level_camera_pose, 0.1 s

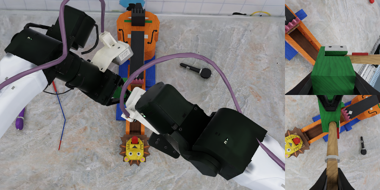R 57 585 256, -17 80 57, 48 -44 76, 11. L -33 610 323, 64 77 3, 60 -48 -64, 42. Camera 841, 2 88 47, 100 -2 0
R514646314483580557548456576011 L492653331564577503560452436042

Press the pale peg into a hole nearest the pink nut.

R513647316483580557548456576000 L492653331564577503560452436000
